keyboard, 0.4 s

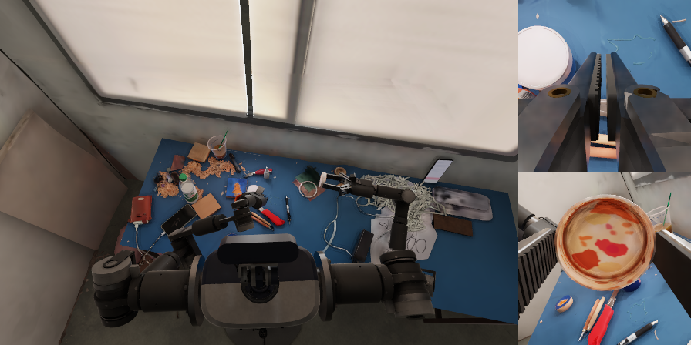R 258 1070 518, -97 0 22, 20 47 86, 63. L 2 1203 500, 24 87 44, 88 -1 -47, 3. Camera 1310, -1 89 46, 100 1 0

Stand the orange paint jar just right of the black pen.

R> x6 L> a5 z37
